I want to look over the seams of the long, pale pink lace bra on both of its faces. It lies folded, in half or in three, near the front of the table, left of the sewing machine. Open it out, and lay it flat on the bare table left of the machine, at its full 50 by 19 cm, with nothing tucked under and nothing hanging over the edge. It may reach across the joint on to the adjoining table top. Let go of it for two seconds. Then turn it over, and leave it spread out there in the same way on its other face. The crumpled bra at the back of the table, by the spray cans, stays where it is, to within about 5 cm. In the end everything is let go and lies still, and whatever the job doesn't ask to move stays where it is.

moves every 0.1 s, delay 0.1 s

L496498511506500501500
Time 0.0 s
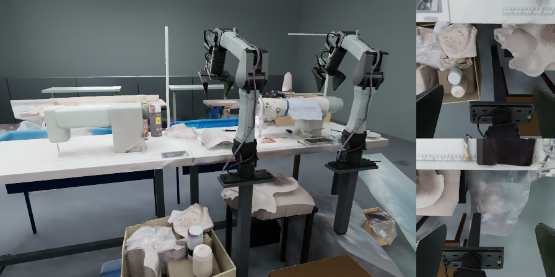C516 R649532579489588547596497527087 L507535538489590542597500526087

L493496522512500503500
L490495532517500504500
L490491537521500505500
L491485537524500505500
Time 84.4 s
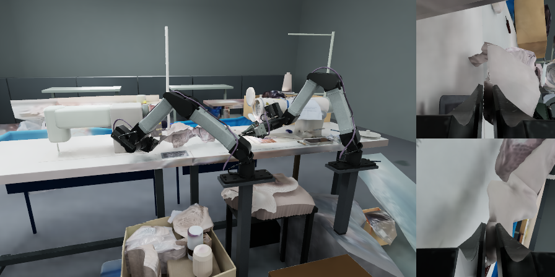C516 R545592575407537503464408512009 L435594553522512597530405505009

R497490505507493502491 L502475499506503503492
R496488503506495503491 L502476499506503503492
R495487502505496503491 L502476499506503503492
R494486500504497503491 L502477499506503503492
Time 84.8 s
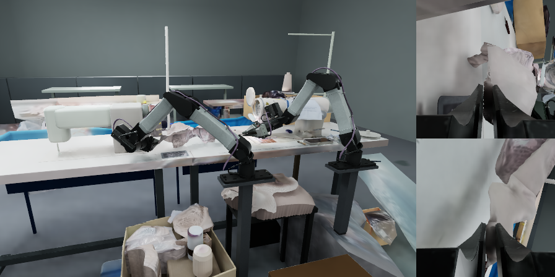C516 R546592576407538500463408509009 L435593553521511597530405505009

R494486501504497503491 L502477499506503503492
R494485501504497504491 L502479499506503503492
R493483502505498504491 L502484499505503502492
R493484502505498504491 L503490498503503500492
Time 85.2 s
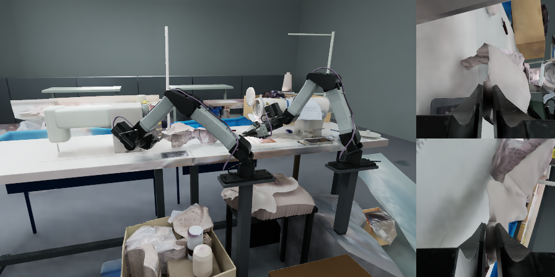C516 R546593576408538498462408508009 L435590554522509597533406502009

R495487502504499504491 L503495498502502499492
R497490501503499503491 L501497499
R498491500502499503491 L499498499
R498492500502500503491 L499498500
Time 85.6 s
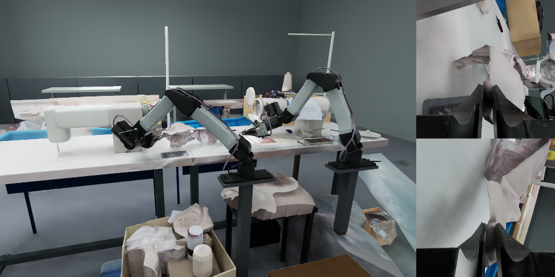C516 R545591576407537498463407506009 L436588553524507597533406499009

R498492500502500503491
R498493500
R499495500
R500497500
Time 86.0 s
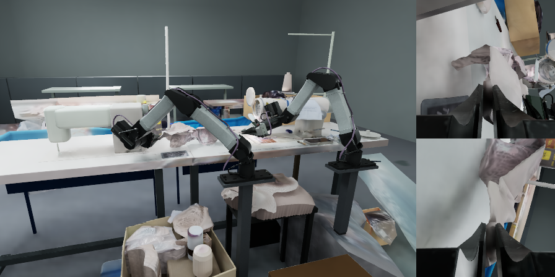C516 R544590576406535499465406504009 L436588553524507597532405499009

hold
hold
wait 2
R505503494499500499491 L503502491499497500491
R509505489499499498491 L506504482498495500491
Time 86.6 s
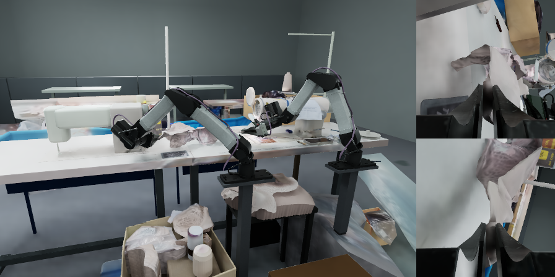C516 R544589577406534499466406504009 L436587553524507597532405499009

R513508484 L510506474497493500491
R515506482500499498492 L510507472496492501491
R513507481501498498491 L512513475496491500491
R510508480502498498491 L513519478495491499491
